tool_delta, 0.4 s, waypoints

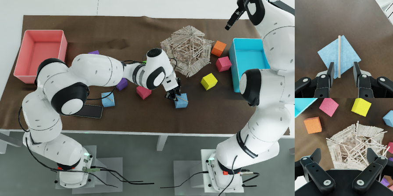R 411 859 760, -22 97 -9, -60 -21 -77, 88. L 169 1110 484, 40 89 -23, -48 -1 -88, 36. Camera 1197, 1 92 39, 100 -1 0

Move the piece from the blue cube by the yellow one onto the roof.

R500500500500501500500 L500493511501505501499
